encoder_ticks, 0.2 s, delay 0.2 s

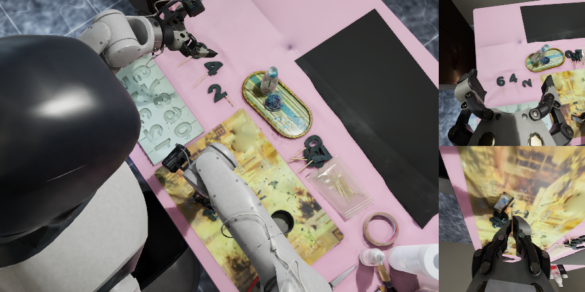R joints -16 -60 -13 -110 -34 -15 75, 263 -56 54, -1 3 -100, 97 23 0, 1. L joints 88 -84 -93 -126 77 -7 -63, 462 238 221, 81 -14 -57, -16 -99 1, 121. Camera 170 -217 1206, 15 20 -97, 80 -60 0
1868,1362,1904,798,1663,1880,2903,1,3055,1089,993,615,2929,1971,1330,121

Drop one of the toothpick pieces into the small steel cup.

1884,1578,1934,744,1639,1786,2746,0,3055,1089,993,615,2929,1971,1330,121
